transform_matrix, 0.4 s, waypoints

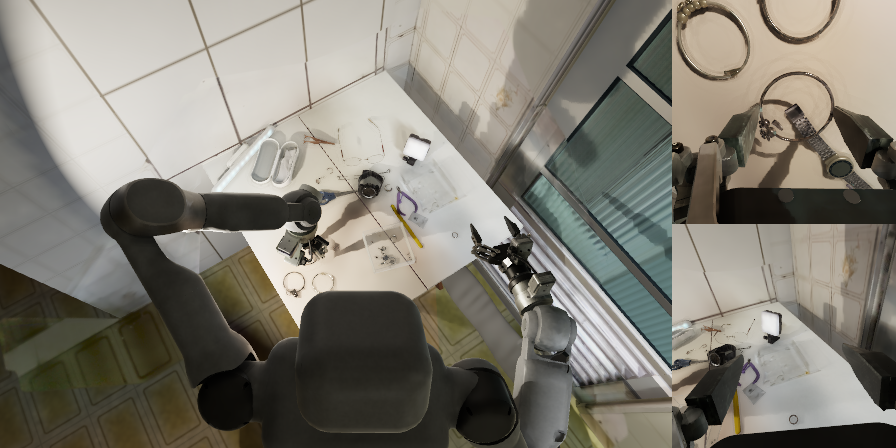R 425 -331 214, 93 26 -25, 27 -96 -2, 88. L 391 129 38, 1 0 -100, 42 91 0, 65. Camera -39 25 1252, 39 2 -92, 3 -100 -1
right matrix: 0.251 0.266 0.931 0.425 0.045 -0.964 0.263 -0.331 0.967 -0.023 -0.254 0.214; gripper: 0.088
left matrix: -0.907 0.421 0.009 0.391 0.421 0.907 -0.003 0.129 -0.009 0.002 -1.000 0.038; gripper: 0.065

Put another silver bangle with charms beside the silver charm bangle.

left matrix: -0.628 0.778 0.001 0.370 0.778 0.628 -0.009 0.093 -0.008 -0.005 -1.000 0.036; gripper: 0.024
